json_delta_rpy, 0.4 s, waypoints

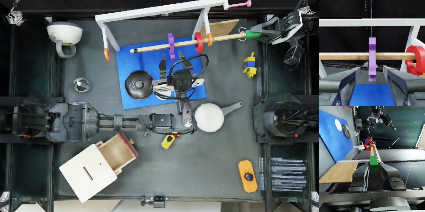R 271 -288 226, -14 99 1, 1 -1 100, 20. L 200 -45 213, 97 14 -18, 14 -99 -1, 40. Camera 3 -10 870, 6 1 -100, 0 -100 -1

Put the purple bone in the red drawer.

{"right": {"position": {"x": -0.1, "y": 0.0, "z": -0.1}, "grip": 0.12}, "left": {"position": {"x": 5.5, "y": 1.6, "z": -5.2}, "rotation": {"roll": 0.7, "pitch": -0.3, "yaw": -0.4}}}
